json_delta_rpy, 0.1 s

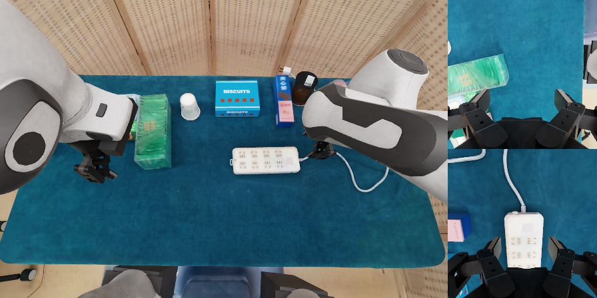R 469 -230 152, -4 12 -99, -99 -12 2, 63. L 327 243 304, -1 0 -100, -100 3 1, 85. Camera 181 4 754, 38 3 -93, 10 -99 1

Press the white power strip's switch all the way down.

{"right": {"grip": 1.00}}
